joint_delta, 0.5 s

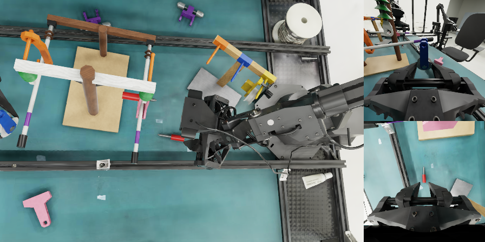R joints 16 -13 55 -21 28 45, -46 -183 58, 7 40 -91, 98 -20 -1, 26. L joints 37 13 77 69 -82 -6, -33 194 93, -53 -84 -12, -85 52 12, 42. Camera -171 -3 758, 22 -22 -95, -3 -97 22

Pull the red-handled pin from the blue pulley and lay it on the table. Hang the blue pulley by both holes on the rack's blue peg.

R623449400374596786505 L257246454481626162489
